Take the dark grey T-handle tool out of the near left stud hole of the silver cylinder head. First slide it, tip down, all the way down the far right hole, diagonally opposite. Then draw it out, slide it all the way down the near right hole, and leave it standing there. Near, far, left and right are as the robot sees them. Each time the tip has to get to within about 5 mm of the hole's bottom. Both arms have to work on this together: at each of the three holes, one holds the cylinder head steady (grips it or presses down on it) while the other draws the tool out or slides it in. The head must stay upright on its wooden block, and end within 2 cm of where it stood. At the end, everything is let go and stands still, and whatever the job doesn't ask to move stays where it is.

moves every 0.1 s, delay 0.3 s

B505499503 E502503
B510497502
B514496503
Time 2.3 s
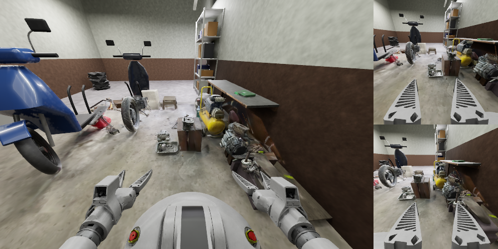C533 R569615326494537593600496507119e550561167 L444618328502531595600499499119e459561166 E500533

B518495503
B520494503
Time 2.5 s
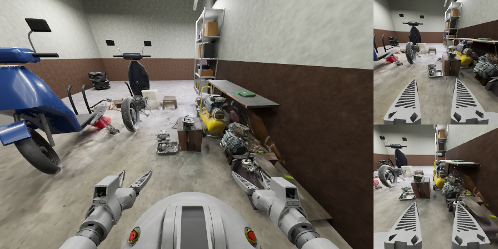C533 R569615326494537593600496508119e550561167 L444618328502531595600499499119e459561166 E500533

B521493502
B521493502
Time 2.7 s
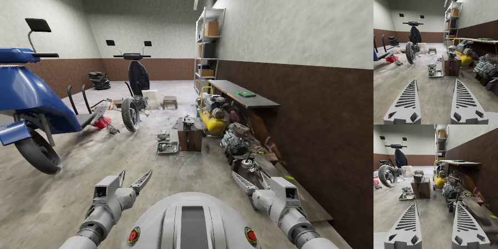C533 R571615327494537593600496508119e554561168 L446618328501531595600499499119e462561166 E500533

B521493502
B521493503
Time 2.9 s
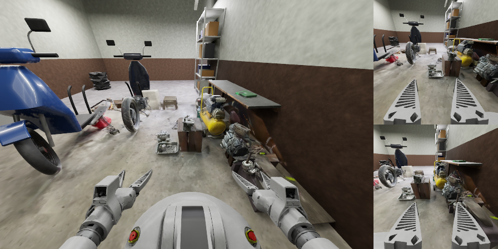C533 R571615327494537593600496508119e553561167 L446618328501531595600499499119e462561166 E500533

B521493503
B521492503
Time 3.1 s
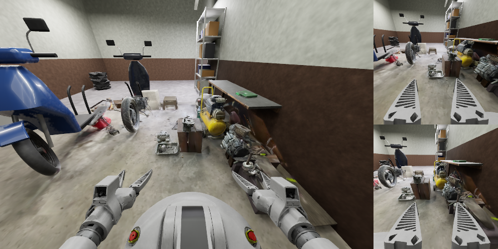C533 R569616328494537593600496508119e550562169 L444619330502531595600499499119e459562168 E500533

B521492502
B521492502
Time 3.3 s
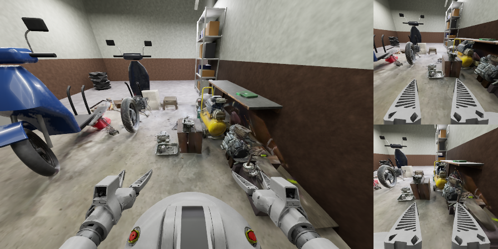C533 R566617330495537593600496507119e547563171 L441620332502531595600499499119e456563170 E500533

B521493502
B521493503
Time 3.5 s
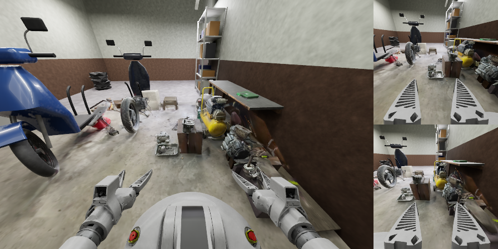C533 R569616325494537593600496508119e551561166 L444619326501531595600499499119e459562165 E500533

B521493503
B521493503
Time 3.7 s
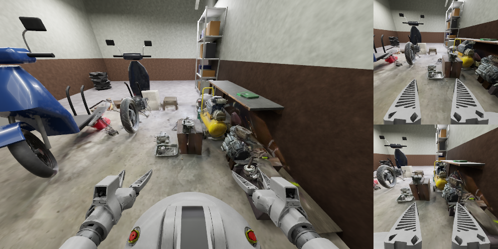C533 R570616325495537593600496507119e550562166 L445619328502531595600499498119e458562166 E500533

B521493503
B521493502
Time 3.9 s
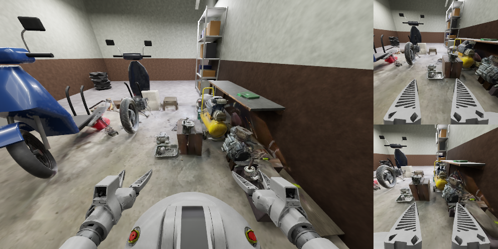C533 R574620326494537593600496508119e556565167 L449622327501531595600499499119e465565165 E500533

B521493502
B521493502
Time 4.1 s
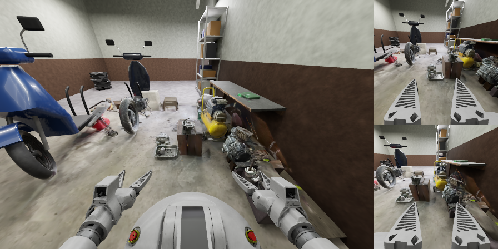C533 R569616328495537593600496507119e551561169 L445618329502531595600499499119e459561168 E500533

B521493503
B521493503
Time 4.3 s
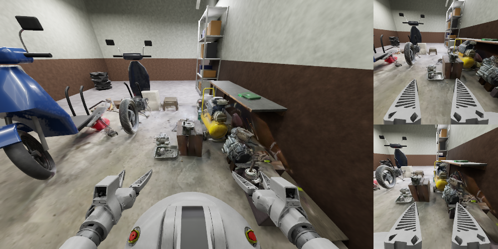C533 R568616327494537593600496508119e551561168 L443618328501531595600499499119e459561166 E500533

B521493503
B521492502
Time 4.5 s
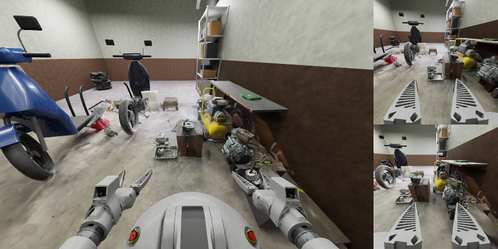C533 R570617327496537593600496506119e549562168 L445620330503531595600499497119e457563169 E500533

B521492502
B521492502
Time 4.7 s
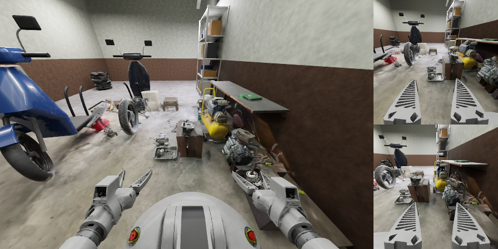C532 R571611325494537593600496508119e554556166 L446613326501531595600499499119e462556164 E500533

B521493503
B521493503
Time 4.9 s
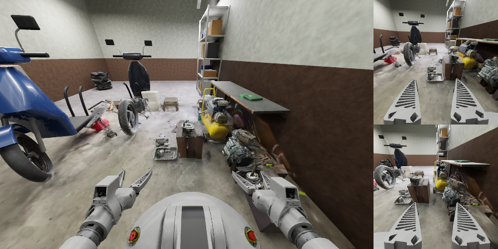C533 R569616327495537593600496507119e550561168 L444618329502531595600499498119e458561167 E500533

B521493503
B521493502
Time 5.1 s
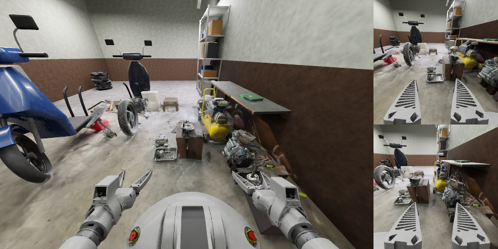C533 R569616326495537593600496507119e551561167 L445618328502531595600499499119e459561166 E500533

B521493502
B521493503
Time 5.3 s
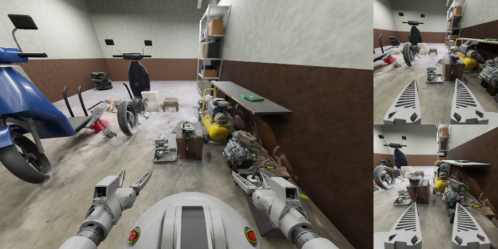C533 R568616325494537593600496508119e549561166 L443618327502531595600499499119e458561165 E500533

B521493503
B521493502
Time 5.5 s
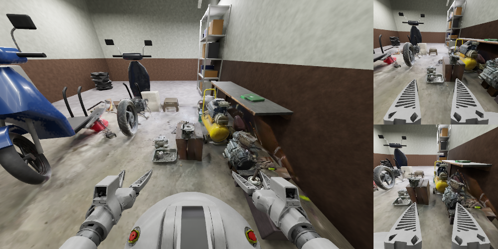C532 R568616325496537593600496506119e548561166 L443618329503531595600499498119e456561167 E500533

B521493502
B521492502
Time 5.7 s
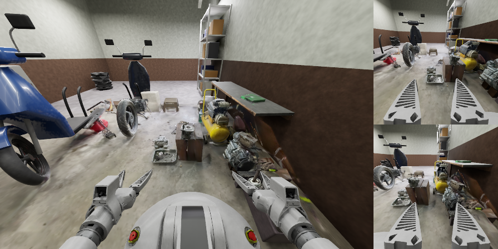C533 R571614327495537593600496507119e551559168 L446616330502531595600499498119e460559168 E500533

B521492503
B521492503
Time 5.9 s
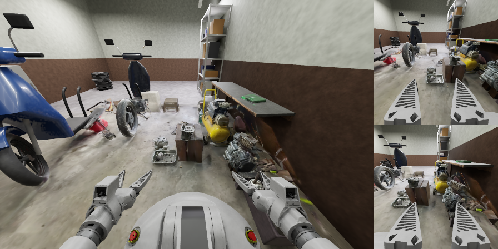C533 R571619328495537593600496507119e552564169 L447622330502531595600499498119e460565169 E500533

B521493503
B521493502
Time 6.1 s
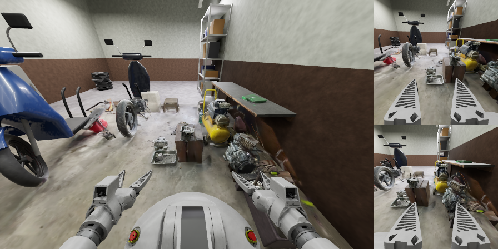C533 R569615327495537593600496507119e550560168 L445617329502531595600499499119e459560168 E500533

B521493502
B521493502
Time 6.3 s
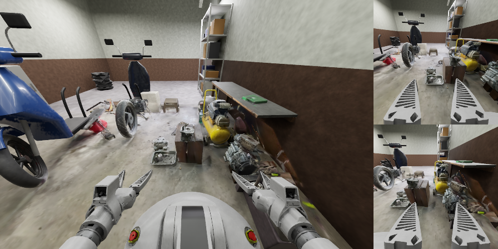C533 R569615327495537593600496507119e550560168 L444617329502531595600499498119e458560167 E500533

B521493503
B521493503
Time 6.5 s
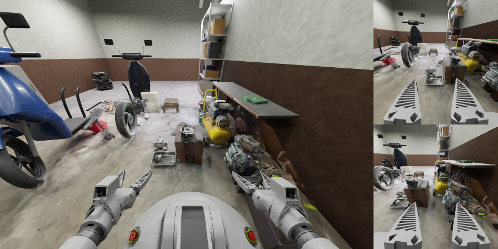C533 R565616327495537593600496507119e546562168 L440619329502531595600499498119e454562167 E500533

B521493503
B521493503
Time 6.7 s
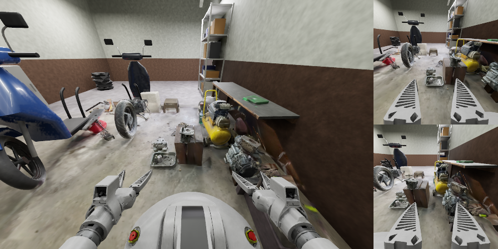C533 R570615328495537593600496507119e550560169 L445617330502531595600499498119e459560168 E500533

B521493503
B521492502
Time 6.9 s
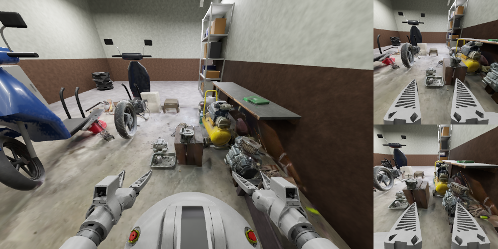C533 R570610329495537593600496507119e550555170 L445612331502531595600499498119e459555170 E500533

B521492502
B521492502
